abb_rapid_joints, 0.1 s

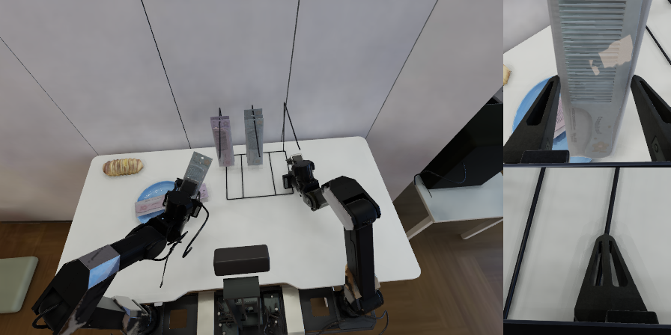R joints 16 125 -51 -35 -6 6, 468 -199 15, 79 16 -59, 18 -98 -2, 0. L joints -41 89 -48 -8 30 7, 332 166 169, 88 -8 -46, -28 -88 -37, 60. Camera -91 -18 903, 56 -3 -83, -7 -100 -2
T_ROB_R: MoveAbsJ [16.3,124.8,-51.4,-35.4,-5.9,5.7], vmax, fine, tool0;
T_ROB_R: g_MoveTo 0.0;
T_ROB_L: MoveAbsJ [-41.0,88.8,-47.9,-8.2,29.6,7.2], vmax, fine, tool0;
T_ROB_L: g_MoveTo 60.4;

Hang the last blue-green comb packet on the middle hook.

T_ROB_R: MoveAbsJ [16.3,126.2,-49.9,-33.4,-5.9,5.7], vmax, fine, tool0;
T_ROB_L: MoveAbsJ [-50.6,87.5,-40.2,-23.8,40.0,-1.8], vmax, fine, tool0;
T_ROB_L: g_MoveTo 19.1;
